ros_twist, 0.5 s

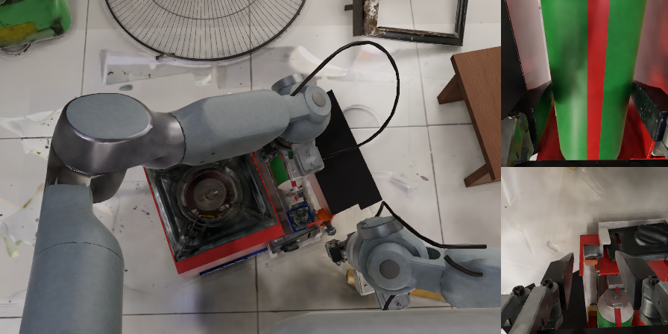R 273 -115 144, 26 9 -96, -33 94 0, 39. L 471 -7 90, 9 5 -99, -34 94 2, 64. Camera 105 62 1183, 30 -1 -96, -2 -100 0

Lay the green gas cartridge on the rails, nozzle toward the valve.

right_twist: {linear: {x: 0.000, y: 0.000, z: 0.000}, angular: {x: 0.00, y: 0.00, z: 0.00}}
right_gripper: {position: 0.038}
left_twist: {linear: {x: 0.000, y: -0.002, z: -0.025}, angular: {x: 0.00, y: 0.00, z: 0.00}}
left_gripper: {position: 0.022}
